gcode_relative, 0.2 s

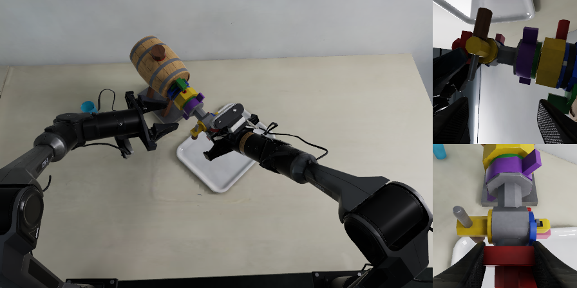R 397 -12 138, 61 54 -58, 65 -76 -2, 42. L 407 109 193, 38 -84 -40, 91 41 -1, 65. Camera 2 -4 857, 44 -1 -90, -3 -100 0

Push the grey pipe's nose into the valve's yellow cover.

T1 G91 G1 X0.1 Y-0.7 Z0.1 A2.6 B1.9 C0.6 S28.3
T2 G91 G1 X0.0 Y0.0 Z0.0 A0.0 B0.0 C0.0 S65.1
